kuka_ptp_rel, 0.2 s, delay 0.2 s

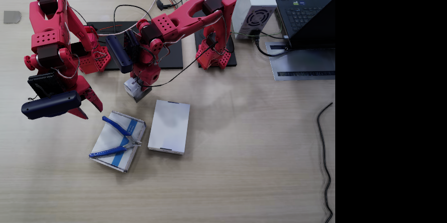R joints -15 -18 15 76 114, 195 -139 104, 28 6 -96, 57 -81 12, 30. L joints 62 6 -4 71 -73, 114 -33 86, 14 -23 -96, 73 68 -6, 29. Camera 347 28 511, -34 2 -94, 3 100 1

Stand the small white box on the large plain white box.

R: GRIP(30.4)
L: PTP_REL {A1 -5.82, A2 -6.97, A3 2.26, A4 4.19, A5 -0.10}
L: GRIP(23.7)
